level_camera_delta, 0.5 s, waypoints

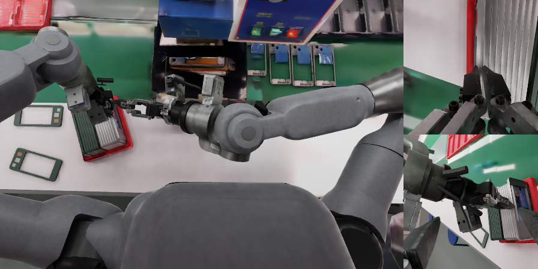R -175 603 188, -84 45 31, 52 82 22, 87. L -282 774 199, 6 98 -16, -95 0 -33, 6. Camera 880, 0 98 18, 100 0 0

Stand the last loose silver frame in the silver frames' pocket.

R500500500500500500501 L501513500500500500494
